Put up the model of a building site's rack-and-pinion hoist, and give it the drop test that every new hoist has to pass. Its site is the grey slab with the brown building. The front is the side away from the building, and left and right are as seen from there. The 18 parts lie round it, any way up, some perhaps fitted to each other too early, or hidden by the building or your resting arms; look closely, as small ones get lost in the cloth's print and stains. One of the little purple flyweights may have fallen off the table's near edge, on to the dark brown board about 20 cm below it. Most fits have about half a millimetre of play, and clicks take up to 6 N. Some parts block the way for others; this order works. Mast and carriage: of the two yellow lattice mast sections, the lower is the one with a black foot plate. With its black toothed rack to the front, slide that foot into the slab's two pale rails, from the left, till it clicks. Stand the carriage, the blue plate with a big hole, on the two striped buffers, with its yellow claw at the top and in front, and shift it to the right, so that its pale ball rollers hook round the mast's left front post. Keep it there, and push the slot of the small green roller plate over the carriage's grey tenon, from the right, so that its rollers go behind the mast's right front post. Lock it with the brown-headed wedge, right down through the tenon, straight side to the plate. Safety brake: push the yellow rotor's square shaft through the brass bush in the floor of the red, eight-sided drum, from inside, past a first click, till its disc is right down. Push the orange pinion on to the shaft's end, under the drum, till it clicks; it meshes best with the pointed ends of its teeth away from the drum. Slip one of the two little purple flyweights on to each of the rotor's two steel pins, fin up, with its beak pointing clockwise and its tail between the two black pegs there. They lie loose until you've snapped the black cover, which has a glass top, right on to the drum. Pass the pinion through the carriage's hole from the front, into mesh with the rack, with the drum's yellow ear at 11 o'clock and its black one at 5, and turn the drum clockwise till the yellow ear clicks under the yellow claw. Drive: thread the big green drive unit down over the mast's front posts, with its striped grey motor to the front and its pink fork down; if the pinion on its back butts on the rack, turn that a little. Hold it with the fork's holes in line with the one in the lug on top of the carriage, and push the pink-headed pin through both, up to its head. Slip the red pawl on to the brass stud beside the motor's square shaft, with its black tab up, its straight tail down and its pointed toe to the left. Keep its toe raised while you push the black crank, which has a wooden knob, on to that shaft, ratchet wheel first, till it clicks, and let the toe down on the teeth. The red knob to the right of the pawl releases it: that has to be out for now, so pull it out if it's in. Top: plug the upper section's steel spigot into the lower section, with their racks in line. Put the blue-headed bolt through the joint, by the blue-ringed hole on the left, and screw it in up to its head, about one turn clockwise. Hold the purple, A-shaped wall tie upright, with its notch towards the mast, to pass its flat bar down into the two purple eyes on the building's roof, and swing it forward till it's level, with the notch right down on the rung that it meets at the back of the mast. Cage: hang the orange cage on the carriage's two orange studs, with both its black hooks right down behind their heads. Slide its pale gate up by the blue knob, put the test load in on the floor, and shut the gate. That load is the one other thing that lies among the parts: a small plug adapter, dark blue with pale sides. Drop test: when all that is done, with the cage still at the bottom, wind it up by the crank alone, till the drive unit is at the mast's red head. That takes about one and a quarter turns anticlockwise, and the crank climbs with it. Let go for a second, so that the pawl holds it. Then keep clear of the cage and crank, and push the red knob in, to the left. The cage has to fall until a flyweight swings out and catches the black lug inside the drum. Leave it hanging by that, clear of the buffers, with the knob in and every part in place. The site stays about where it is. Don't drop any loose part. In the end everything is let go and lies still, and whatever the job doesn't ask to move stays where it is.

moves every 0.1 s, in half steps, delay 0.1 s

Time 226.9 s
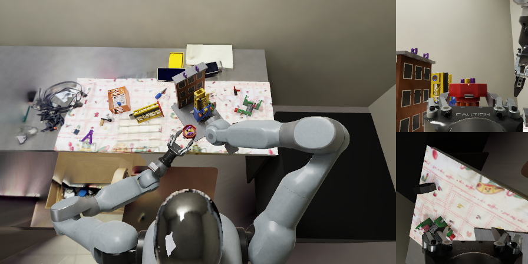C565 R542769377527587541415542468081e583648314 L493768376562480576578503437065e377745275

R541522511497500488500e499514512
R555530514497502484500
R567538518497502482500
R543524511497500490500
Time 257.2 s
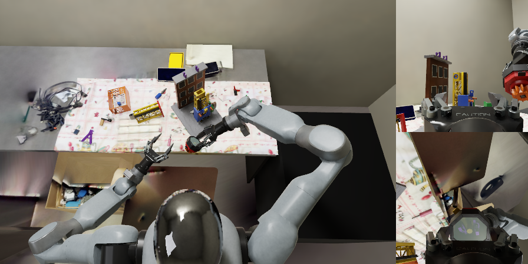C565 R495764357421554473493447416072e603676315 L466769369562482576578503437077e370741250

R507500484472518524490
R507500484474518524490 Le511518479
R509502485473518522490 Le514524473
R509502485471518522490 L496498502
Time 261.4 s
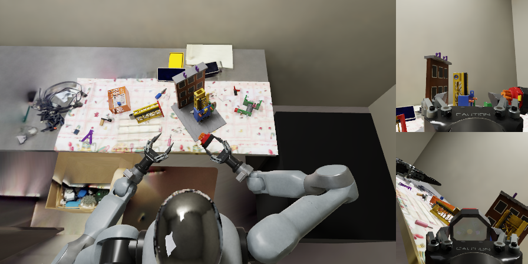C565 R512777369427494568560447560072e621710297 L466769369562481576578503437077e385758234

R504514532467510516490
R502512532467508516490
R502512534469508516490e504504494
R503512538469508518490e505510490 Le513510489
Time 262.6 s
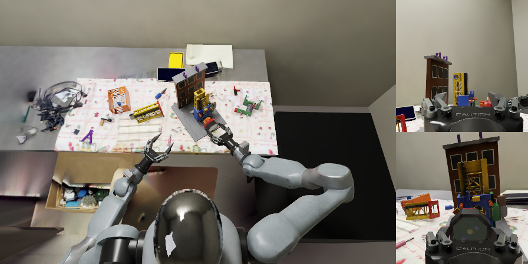C565 R517787393441519578580516557072e620712297 L466769369562481576578503437077e389761231

R501504518492502507490
R497500516494502506490e499518492
R499504514494502504490e501520490
R501504512494502506490
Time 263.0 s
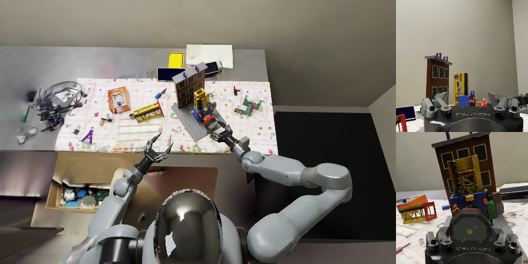C565 R517788397441521578581523554072e619714298 L466769369562481576578503437077e389762231

R505506514492502507490 Le512508493
R501504510494500504490 Le513508491
R496500504
R496500500
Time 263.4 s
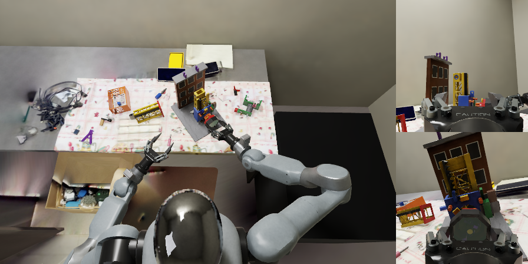C565 R518788399442523578581528552072e619715297 L466769369562481576578503437077e391763230

R496500498
R496500498
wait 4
R496500506502502500490
R495500510
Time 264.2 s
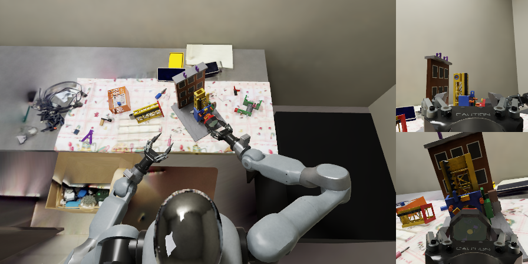C565 R517788399441523578580528552072e619715297 L466769369562481576578503437077e391763230

R497498508
R499498512500504498490
R495498514
R493494511
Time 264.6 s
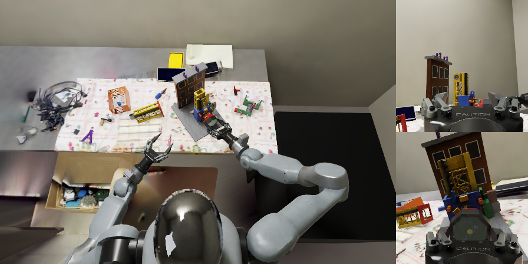C565 R516789401443523579581528551072e618716299 L466769369562481576578503437077e391763230

R498494506e500510496
R504498504e501510492
R506500502
R504502500
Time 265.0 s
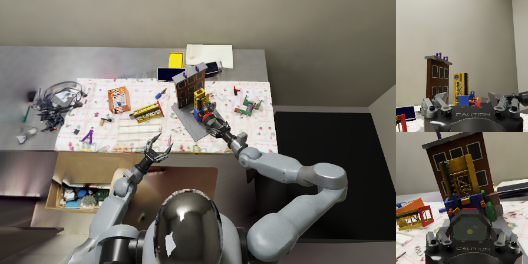C565 R515788402443523579581528551072e617717299 L466769369562481576578503437077e391763230

hold
R504500502
R504500502
hold
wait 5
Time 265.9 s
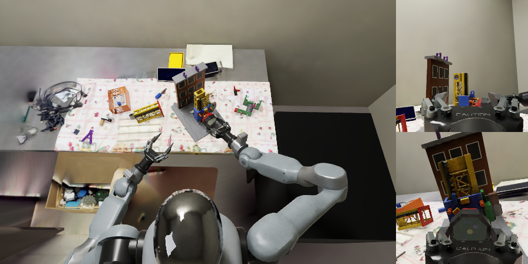C565 R516788402443523579582527551072e617717299 L466769369562481576578503437077e391763230

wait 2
R498502500
R494502506
R491500511
R489498513
R491498513
R493498511
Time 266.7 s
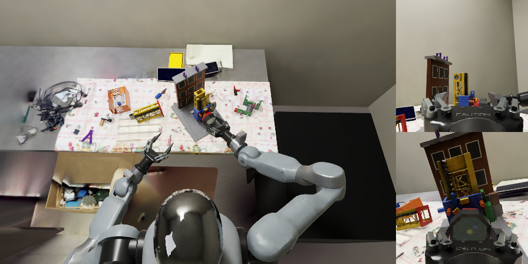C565 R515788403443523579582527551072e617718300 L466769369562481576578503437077e391763230

R493498511e494512502
R491498513e494514502
R493500509
R496500502
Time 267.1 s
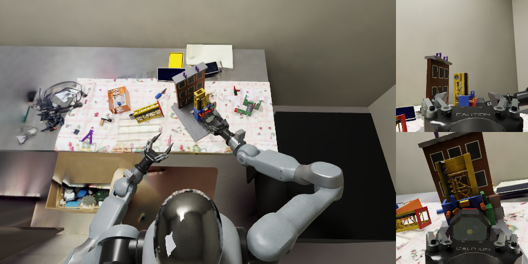C565 R513788406443523579582527551072e616720300 L466769369562481576578503437077e391763230

hold
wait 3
R494500504
R492500507
R493498509
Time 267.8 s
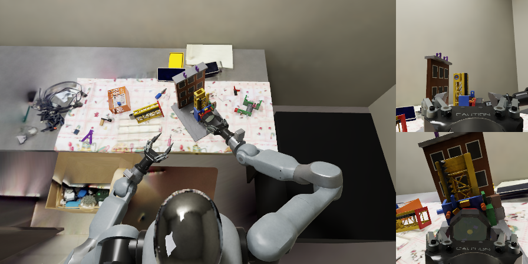C565 R513788406443523579582527551072e615720301 L466769369562481576578503437077e391763230

R495500510500498500490
R496500506
hold
hold
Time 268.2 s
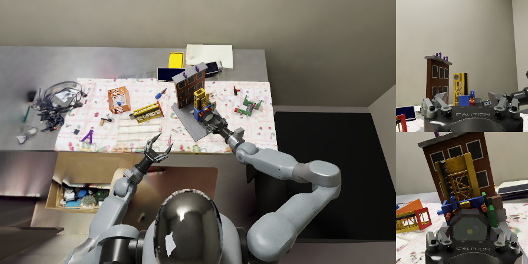C565 R512788408442523579581527552072e614720302 L466769369562481576578503437077e391763230

hold
R500500502493500513490
R500500502485500523490
R502500502486500525490
R500500502484500525490
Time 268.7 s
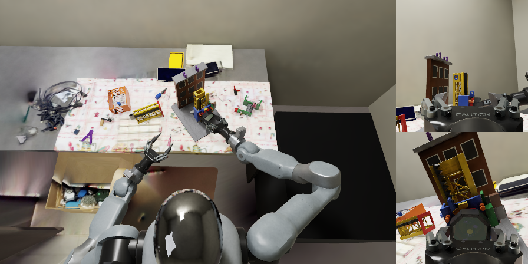C565 R512788407440521577577540550072e614721301 L466769369562481576578503437077e391763230

R502500502484502525490
R502500502484502525490
R500500502484500527490
R502500502484500527490
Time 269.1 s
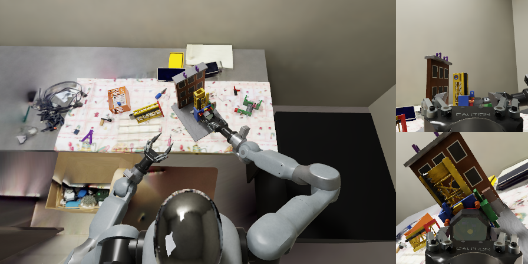C565 R512788407436519575568560543072e615724299 L466769369562481576578503437077e391763230

R502500502484500525490
R500500502484500525490
R500500502491500515490
hold
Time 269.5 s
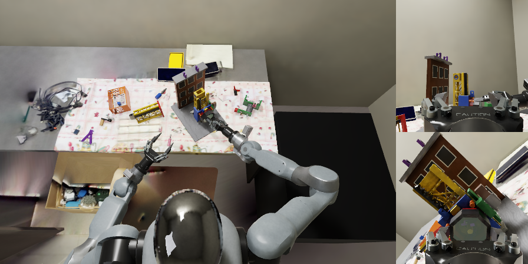C565 R511787407433516572556575536072e614727298 L466769369562481576578503437077e391763230

hold
hold
R500500500500500500514
R500500500500500500512
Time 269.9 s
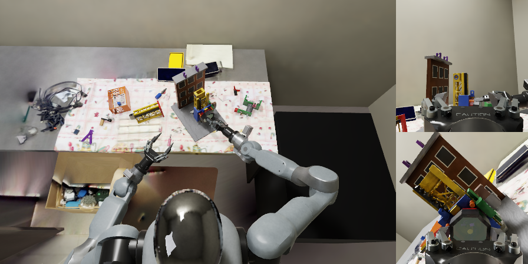C565 R511787407432515572555576535072e614727298 L466769369562481576578503437077e391763230

R500500500500500500510
hold
hold
hold
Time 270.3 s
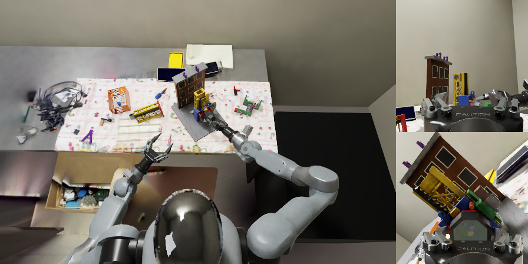C565 R511787408432515572555576536083e615726298 L466769369562481576578503437077e391763230

R519498479
R537494459
R560496468496508496500
R567498482493516492500
R554494492495514492500
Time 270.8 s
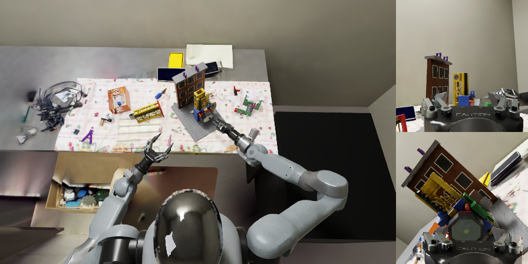C565 R521786403436518575558575532083e620723292 L466769369562481576578503437077e391763230

R552498501493514490500
R565502510491520489500
R563500510493520488500
R557504512491520489500
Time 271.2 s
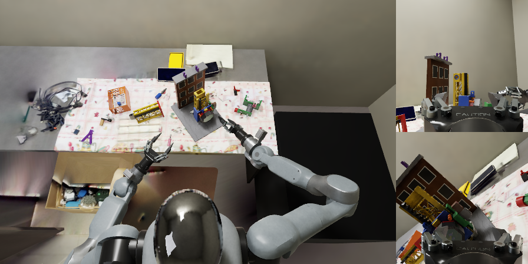C565 R534786404448526581567572520083e624718287 L466769369562481576578503437077e391763230

R561510516491522489500
R555508514493518490500
R555512516493518488500
R564516522491522487500
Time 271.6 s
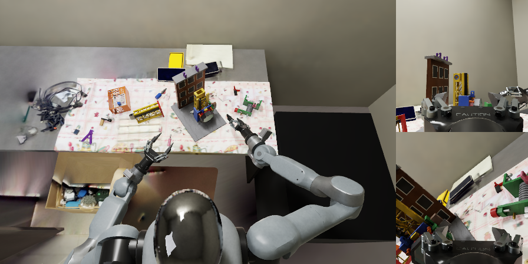C565 R546788408463535586574567505083e625716285 L466769369562481576578503437077e391763230

R553514519493518488500
R551516521493518488500
R556522522491520489500
R552518523493518490500
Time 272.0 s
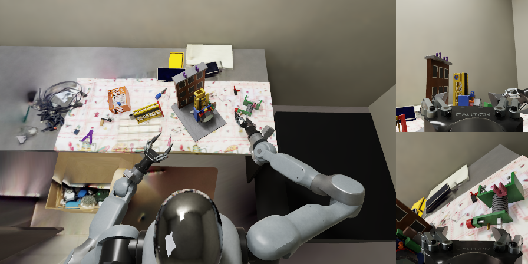C565 R557792412479543588580560490083e625715286 L466769369562481576578503437077e391763230

R531510512496510494500
R525508510498510494500
R529510510495510492500
R527510510496508494500
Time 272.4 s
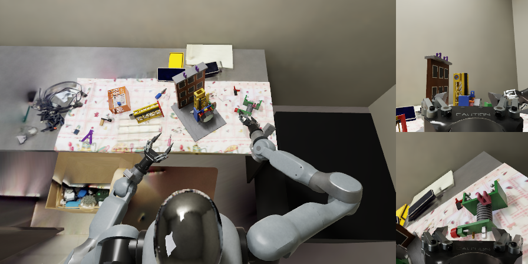C565 R565795415490547588581555481083e624715288 L466769369562481576578503437077e391763230

R525506508498508496500
R518508507498506496500
R514506505498504496500
R514506505498506496500
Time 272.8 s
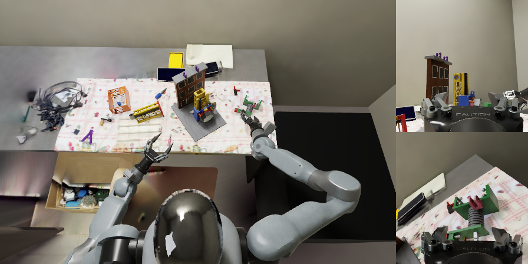C565 R569796417495548587582552476083e623715290 L466769369562481576578503437077e391763230

R514506505498506496500
R512506505
R512504503498502498500
R506504502
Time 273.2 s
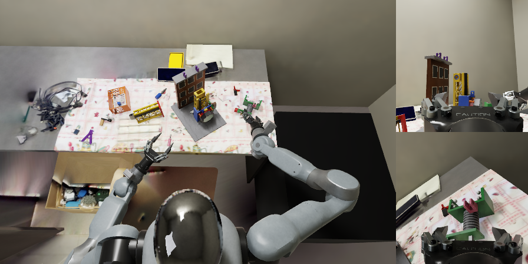C565 R571797418499550587582550472083e623716291 L466769369562481576578503437077e391763230

hold
hold
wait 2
R501512514500502500465
R500518526502502500465
